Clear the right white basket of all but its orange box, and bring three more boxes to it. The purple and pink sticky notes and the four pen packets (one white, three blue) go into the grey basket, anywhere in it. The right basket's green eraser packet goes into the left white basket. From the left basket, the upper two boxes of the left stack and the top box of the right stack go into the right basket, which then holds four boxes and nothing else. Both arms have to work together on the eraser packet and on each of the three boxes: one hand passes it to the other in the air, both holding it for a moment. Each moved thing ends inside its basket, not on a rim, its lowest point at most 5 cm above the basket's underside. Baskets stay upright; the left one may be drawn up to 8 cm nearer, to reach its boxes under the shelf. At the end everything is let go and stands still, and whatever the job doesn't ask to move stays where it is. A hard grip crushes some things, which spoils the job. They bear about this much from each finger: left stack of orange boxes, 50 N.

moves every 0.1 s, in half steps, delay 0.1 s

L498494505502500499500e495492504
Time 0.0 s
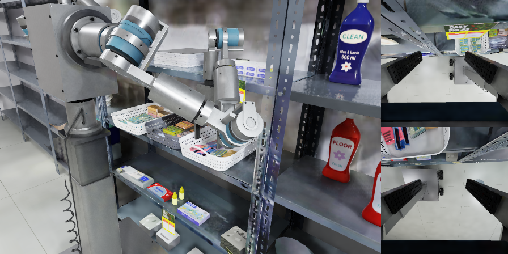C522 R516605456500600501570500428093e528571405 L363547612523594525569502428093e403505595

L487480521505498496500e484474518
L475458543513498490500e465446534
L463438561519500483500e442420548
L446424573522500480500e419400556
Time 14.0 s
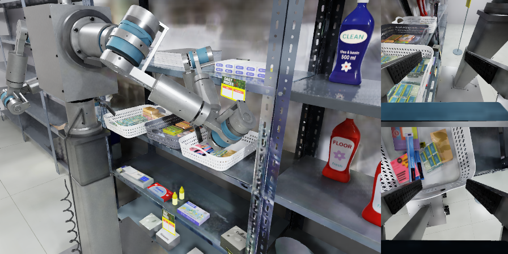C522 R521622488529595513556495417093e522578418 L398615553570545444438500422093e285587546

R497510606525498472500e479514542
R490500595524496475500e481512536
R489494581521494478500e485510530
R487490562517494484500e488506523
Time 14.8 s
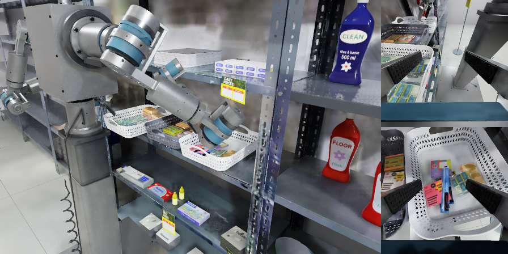C522 R519623516550579536557501418093e516582428 L398615553570545444438500422093e285587546

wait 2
R507522506e493508488
R517566510500502500500e478524464
R520578507e476526458
R511544500e487514475
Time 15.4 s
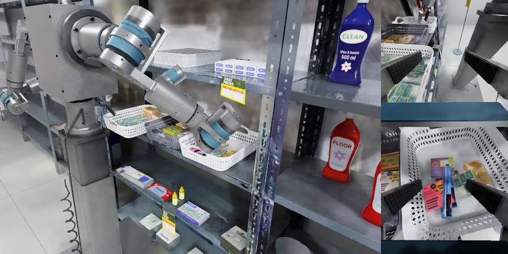C522 R520630518550579536557501418093e514584425 L398615553570545444438500422093e285587546

R501510497
hold
hold
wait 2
R500500500500500500460
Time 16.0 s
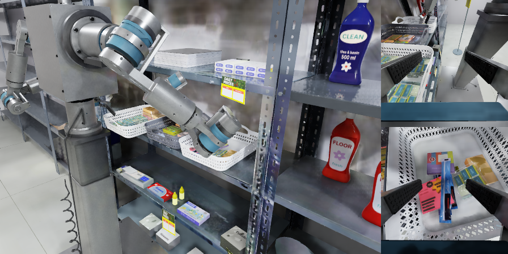C522 R521634518550579536557501418093e513586422 L398615553570545444438500422093e285587546

R500500500500502500460
R500500500500500500460
R500500500500500500460
R500500500500500500469
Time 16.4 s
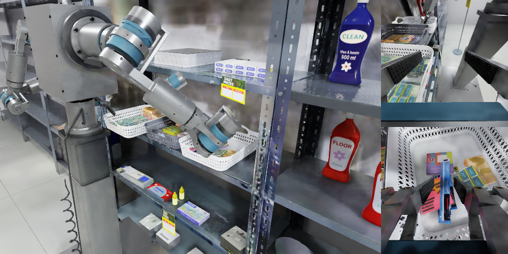C522 R521634518551579535557500418040e513586422 L398615553570545444438500422093e285587546

R500500500500500500482
hold
hold
hold
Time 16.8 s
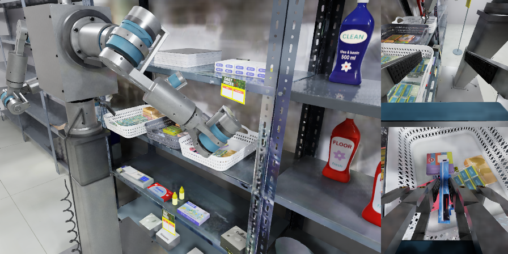C522 R521634518551579535557500418019e513586423 L398615553570545444438500422093e285587546

R500500500500500500506
hold
R497476503
R494450507
R479434526502492499500
R463428542500486500500
R463436542500488500500
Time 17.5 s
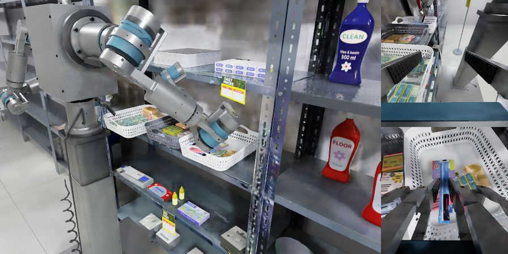C522 R519624520550579537559500420019e514584429 L398615553570545444438500422093e285587546

R469446535502490499500
R482472519
R496492506
hold
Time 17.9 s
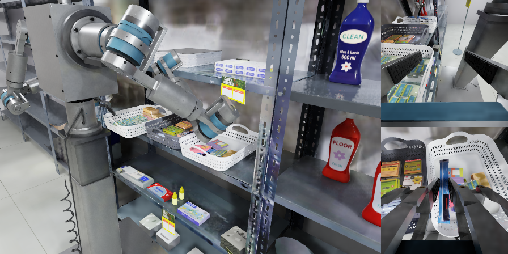C522 R513615527547578540564501423019e513581438 L398615553570545444438500422093e285587546

hold
R492500508501498502500e493504505
R476502532502494504500e474514511
R457502562506486504500e449528517
R439504587509482505500e423540519
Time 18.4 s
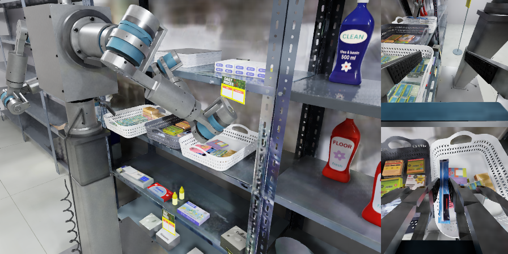C522 R510615531545578543567502426019e509583440 L398615553570545444438500422093e285587546

R428506598509480505500e399544523
R422510603509478505500e379544521
R424516597508478503500e363540514
R427524585505480502500e352530510
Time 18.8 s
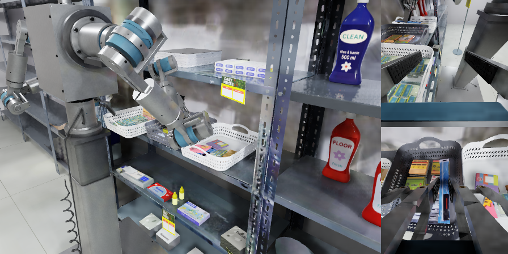C522 R496616552535576554578507438019e488591444 L398615553570545444438500422093e285587546

R430534571502482499500e349516507
R435544556497482499500e353504506
R439550541495484498500e361490505
R442552527492486497500e377482502
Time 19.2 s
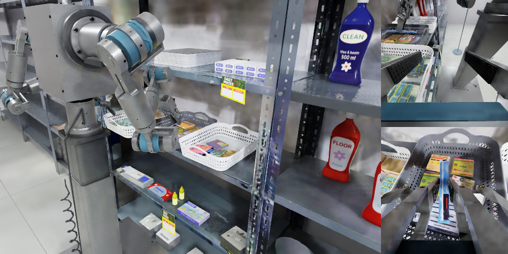C522 R483624566529576558587505451019e458595446 L398615553570545444438500422093e285587546

R446548516492486497500e400478501
R457538507493488499500e426480501
R473524503496494500500e457486501
R490508502e483494501
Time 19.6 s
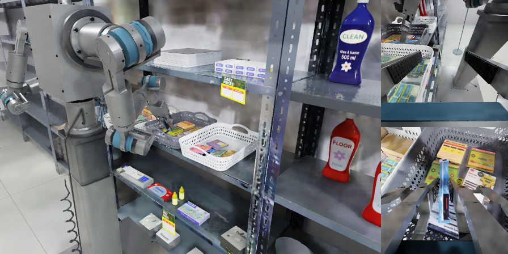C522 R474633569525578557591500459019e439591446 L398615553570545444438500422093e285587546

hold
hold
hold
hold
R499500498500500500540
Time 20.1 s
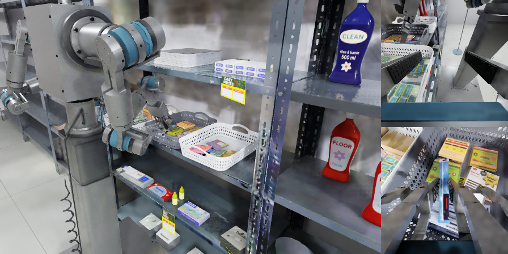C522 R473633569525579557591500459019e438591446 L398615553570545444438500422093e285587546

R500500500500500500540
R500500500500500500540e539512501
R500498500500500500540e553516502
R511474495499500498532
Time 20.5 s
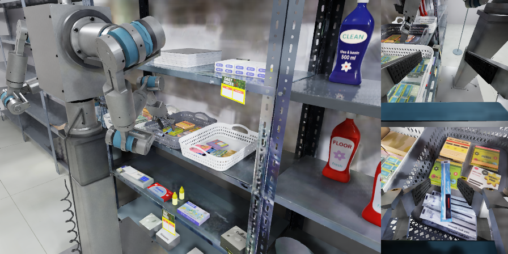C522 R473634569525579556591501459068e440591446 L398615553570545444438500422093e285587546

R514448492500502500519
R527446482500506500506e557508513
R541454474502510499500e575514507
R529478481501506497500
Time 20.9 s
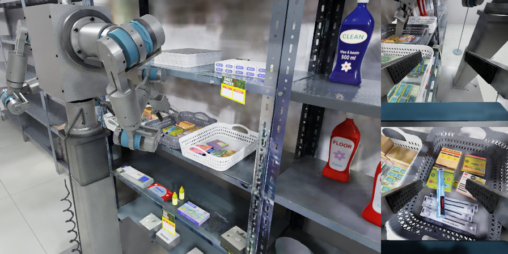C522 R477624567527578556590501456092e446592448 L398615553570545444438500422093e285587546

R506496493
hold
hold
hold
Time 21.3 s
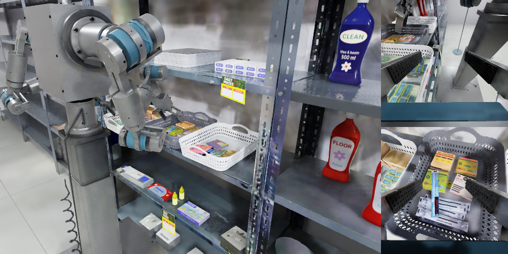C522 R480622565528578556589500455092e450593448 L398615553570545444438500422093e285587546

hold
hold
hold
hold
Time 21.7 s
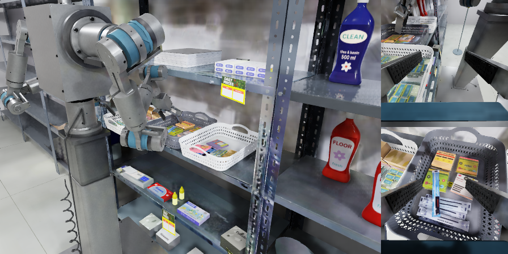C522 R479622565528578556589500455092e451593448 L398615553570545444438500422093e285587546

hold
R513496499501502502500e496498502
R548486495505510502500e486498497
R596478481510520502500e472498490
R639482454512528502500e463498483
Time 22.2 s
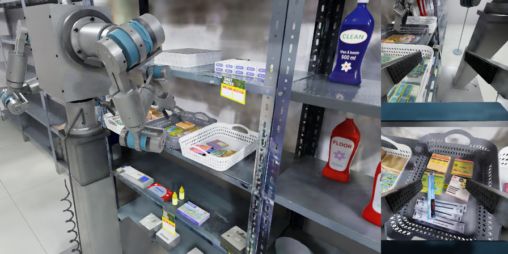C522 R487620564531577556587502450092e449593448 L398615553570545444438500422093e285587546

R666496421509534501500e459496480
R676516387504536498500e459494480
R661528367497536497500e464494482
R626534373494530496500e472494486
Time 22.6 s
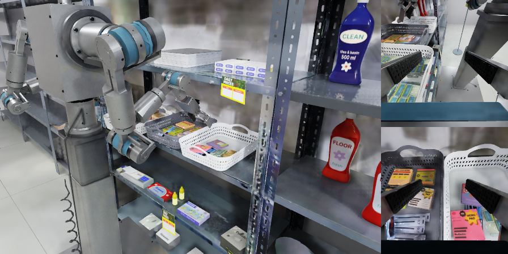C522 R522620545545574551573504431092e442592444 L398615553570545444438500422093e285587546

R575524414494518496500e483496490
R528512462497508499500e494498496
R506502493
hold
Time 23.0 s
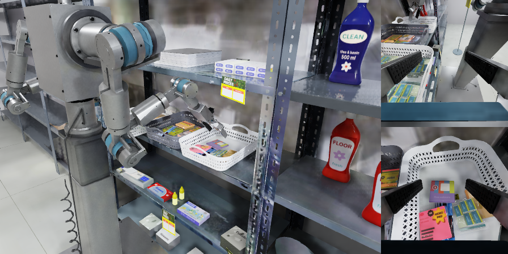C522 R536624530552574543564500423092e439592442 L398615553570545444438500422093e285587546

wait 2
R505506502501502497500e504506490
R513524510508504492500e515520459
R516550513513502490500e526532424
R508570509516500491500e531534404
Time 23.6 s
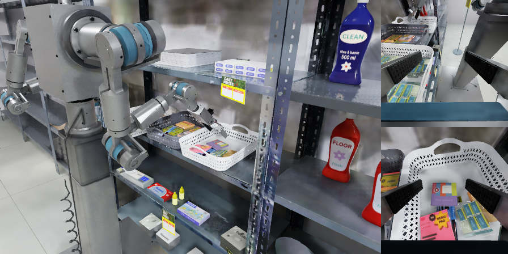C522 R537627532555570545562502422092e440594437 L398615553570545444438500422093e285587546

R496570502516500496500e530526407
R492552497510498498500e521516437
R496524495e509506475
R499504498
